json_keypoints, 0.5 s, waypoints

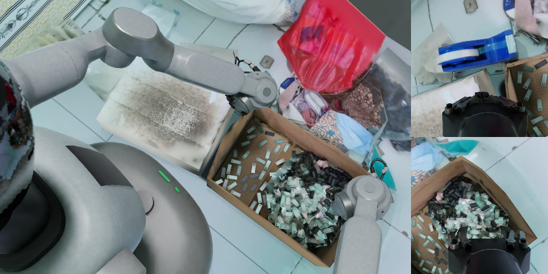R 481 -345 203, 7 -3 -100, -43 -90 0, 69. L 504 92 108, 2 28 -96, 3 -96 -28, 0. Camera 140 -198 1355, 18 20 -96, 75 -66 0
{"right": {"points": [472.6, -341.6, 322.3, 499.6, -304.7, 202.7, 461.4, -385.2, 202.4]}, "left": {"points": [502.0, 58.4, 223.2, 504.8, 82.2, 105.2, 504.2, 101.4, 110.7]}}

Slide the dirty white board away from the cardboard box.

{"right": {"points": [472.5, -341.5, 322.3, 499.9, -304.2, 202.7, 461.1, -385.6, 202.4]}, "left": {"points": [386.8, 2.5, 220.4, 390.5, 22.1, 101.6, 390.0, 41.5, 106.5]}}
